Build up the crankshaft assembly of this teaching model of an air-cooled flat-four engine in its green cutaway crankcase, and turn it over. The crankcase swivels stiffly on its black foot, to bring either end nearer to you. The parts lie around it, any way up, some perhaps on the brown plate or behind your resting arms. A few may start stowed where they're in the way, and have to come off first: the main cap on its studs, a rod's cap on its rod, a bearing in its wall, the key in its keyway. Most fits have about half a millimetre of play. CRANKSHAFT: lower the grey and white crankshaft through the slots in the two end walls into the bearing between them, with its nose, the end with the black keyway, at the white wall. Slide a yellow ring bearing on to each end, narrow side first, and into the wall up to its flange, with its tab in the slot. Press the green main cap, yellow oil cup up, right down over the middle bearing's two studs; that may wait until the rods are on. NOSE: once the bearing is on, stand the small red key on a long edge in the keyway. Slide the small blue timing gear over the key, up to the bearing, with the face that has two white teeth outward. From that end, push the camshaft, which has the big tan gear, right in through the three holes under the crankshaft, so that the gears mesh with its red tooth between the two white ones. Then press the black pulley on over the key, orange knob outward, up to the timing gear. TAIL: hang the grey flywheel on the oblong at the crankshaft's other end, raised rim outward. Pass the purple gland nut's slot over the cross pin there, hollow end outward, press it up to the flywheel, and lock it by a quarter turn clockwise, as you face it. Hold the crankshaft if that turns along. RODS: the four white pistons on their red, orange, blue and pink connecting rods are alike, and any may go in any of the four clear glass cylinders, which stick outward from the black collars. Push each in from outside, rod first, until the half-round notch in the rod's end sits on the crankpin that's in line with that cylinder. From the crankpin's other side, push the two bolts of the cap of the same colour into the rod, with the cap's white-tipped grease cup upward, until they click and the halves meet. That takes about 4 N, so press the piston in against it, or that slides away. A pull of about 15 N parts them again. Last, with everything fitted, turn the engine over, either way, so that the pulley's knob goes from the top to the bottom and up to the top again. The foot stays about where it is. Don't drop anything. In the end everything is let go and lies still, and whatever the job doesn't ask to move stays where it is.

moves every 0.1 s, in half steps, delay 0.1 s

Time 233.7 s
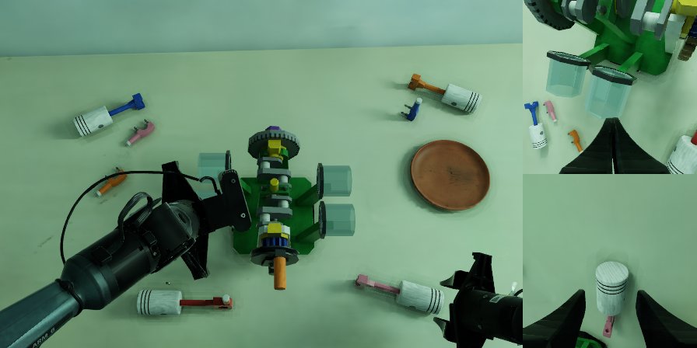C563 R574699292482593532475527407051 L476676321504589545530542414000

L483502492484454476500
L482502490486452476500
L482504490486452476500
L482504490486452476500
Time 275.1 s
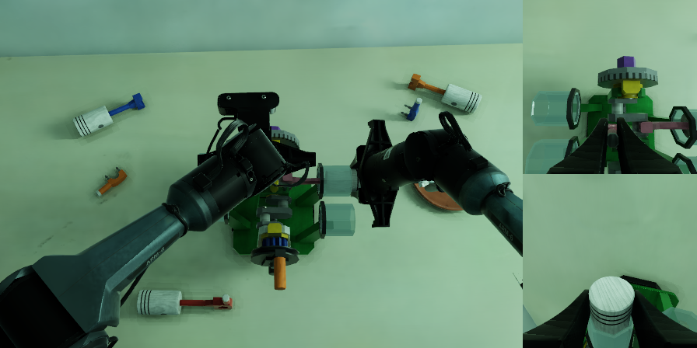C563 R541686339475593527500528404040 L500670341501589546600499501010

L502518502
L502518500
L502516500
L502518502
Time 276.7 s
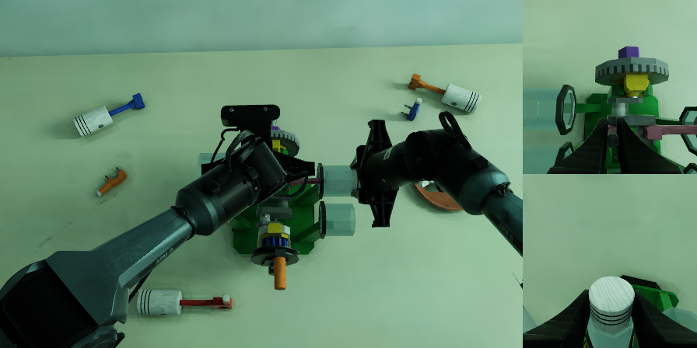C563 R541686339475593527500528404040 L500677341500589546600499501010

L507498505
L509496505
L510496503
L512496500
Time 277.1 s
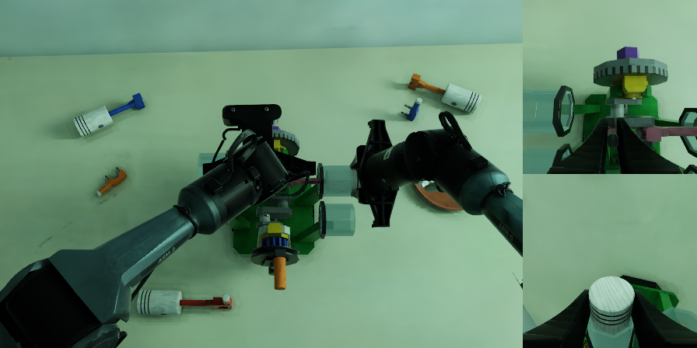C563 R541686339475593527500528404040 L501678341500589546600499501010

L514496500
L510496501
L506496501
hold
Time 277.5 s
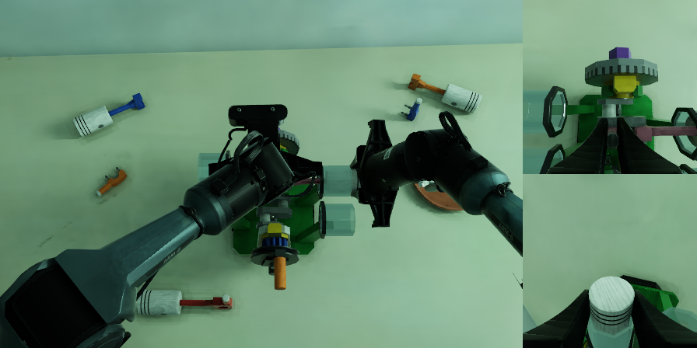C563 R541686339475593527500528404040 L503678341501589546600499500010

hold
hold
hold
hold
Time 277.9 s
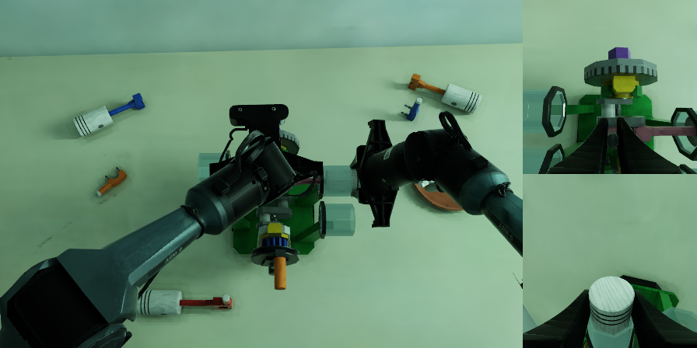C563 R541686339475593527500528404040 L503678341501589546600499501010

hold
hold
hold
hold
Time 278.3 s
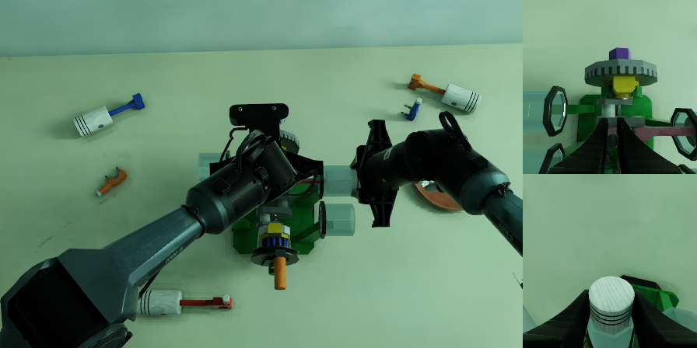C563 R541686339475593527500528404040 L503677341500589546600499501010

hold
L500498500
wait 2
L504500499
L506500501
L510500499
L512498498502500498490
L512498498
L512498498
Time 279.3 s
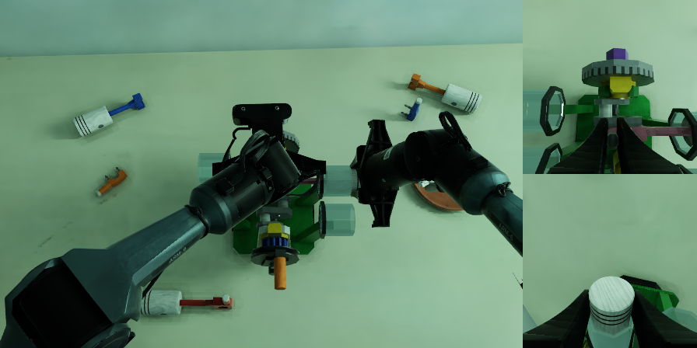C563 R541686339475593527500528404040 L504677341500589546600499501010

L516498500
L520498499
L518496499
L520494499
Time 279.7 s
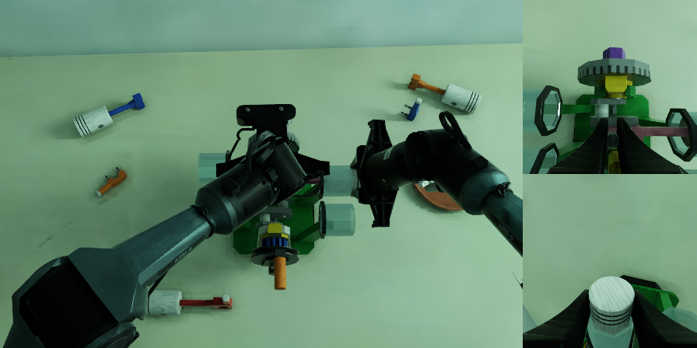C563 R541686339475593527500528404040 L505677341499589546600500502010

R498500500 L526494498
L526496498501502494490
R496500501 L530494500501504492490
R494500501 L536494499503504492490
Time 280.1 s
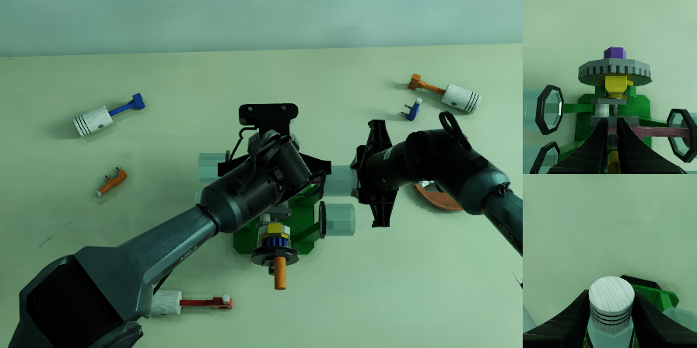C563 R541686339475593527500528404040 L505677341497589545600502503010

R494500501 L536494499503504492490
R494500501 L542494498503504490490
R494500501 L548494499503504490490
R494500501 L548494499504504487490
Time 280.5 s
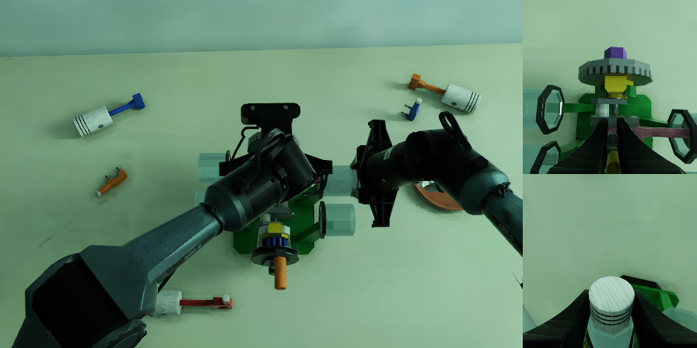C563 R541686339475593527500528404040 L506677341495589545600505503010

R494500501 L546494499504504485490
R494500501 L544494500504504483490
R494500501 L544494500504504483490
R494500501 L544494500504504483490
R494500501 L544492500506504483490
R494500501 L544492500506506483490
R494500501 L544494500506504483490
R494500501 L544494500504504483490
R494500501 L538494499504504483490
R494500501 L532494499504504483490
R494500501 L528496500504504483490
R494500501 L522496501504504483490
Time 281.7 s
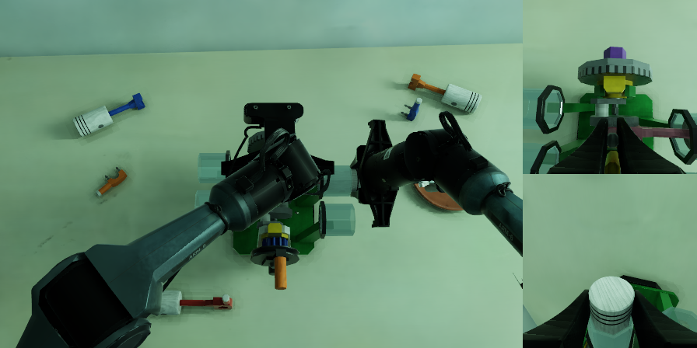C563 R541686339475593527500528404040 L506677341493589545600506503010

R494500501 L516496502502504486490
R494500501 L510498501502504486490
R494500501 L506498501500502488490
R494500501 L504498501500502488490
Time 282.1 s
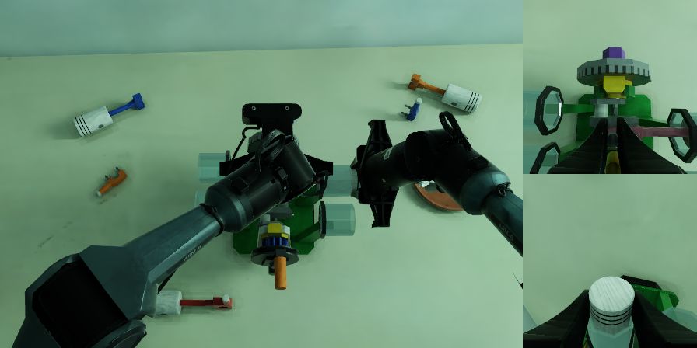C563 R541686339475593527500528404040 L506677341496589545600504501010

R494500501 L512498500501502490490
R494500501 L520498499501502490490
R494500501 L522496499501500492490
R494500501 L524496501501500492490
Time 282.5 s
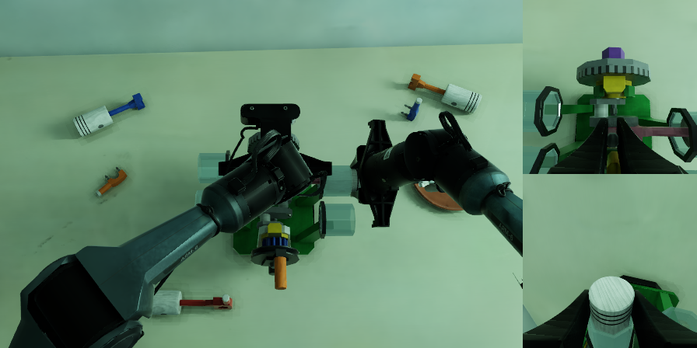C563 R541686339475593527500528404040 L506678341497589546600503501010

R494500501 L530496500501500490490
R494500501 L530496500501500490490
R494500501 L536496501501500490490
R494500501 L542496500500502488490
